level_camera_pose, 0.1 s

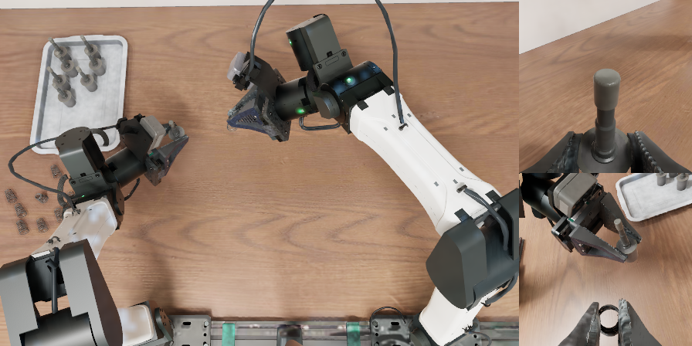R -54 648 315, -84 54 -2, 15 28 95, 14. L -175 748 330, 69 29 66, 69 2 -73, 26. Camera 888, -2 95 32, 100 2 0
R487662329416554498515528595014 L456687333569529566569502427026

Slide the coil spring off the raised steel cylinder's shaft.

R480667332413548490525561576000 L436690339549532581586500449000
